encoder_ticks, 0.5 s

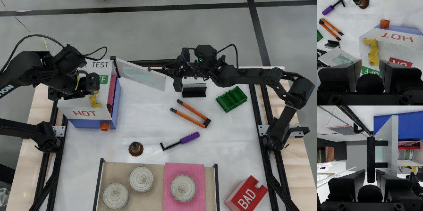R joints -36 101 59 26 -22 -6, 256 -12 208, 24 93 -27, -97 25 1, 19. L joints 28 67 83 -84 0 -66, 101 256 286, 17 -34 -92, -3 94 -35, 29. Camera -304 9 1034, 43 0 -90, -1 -100 -1
1641,3198,2720,2339,1803,1985,19,2370,2815,2998,1096,2053,1301,29

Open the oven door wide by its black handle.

1591,3234,2766,2320,1727,1962,19,2370,2815,2998,1096,2053,1301,29
